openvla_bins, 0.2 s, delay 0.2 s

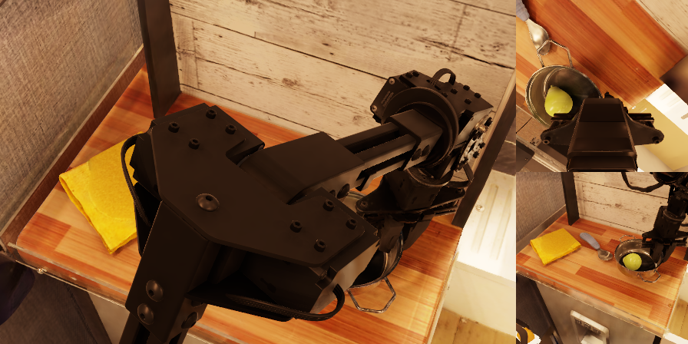R 120 54 635, -15 61 77, 95 -12 29, 6. Camera 605, 0 -57 -82

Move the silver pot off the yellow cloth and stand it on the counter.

129 130 134 128 128 128 0
